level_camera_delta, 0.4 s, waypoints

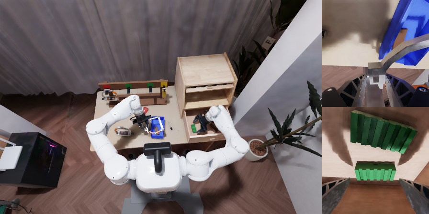R 268 1268 536, -49 87 -8, 17 1 -99, 85. L -135 1199 499, 24 89 -39, 95 -13 28, 26. Camera 1333, -1 87 50, 100 1 0

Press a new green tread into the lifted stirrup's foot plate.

R502517501500500499501 L500500500500500500474
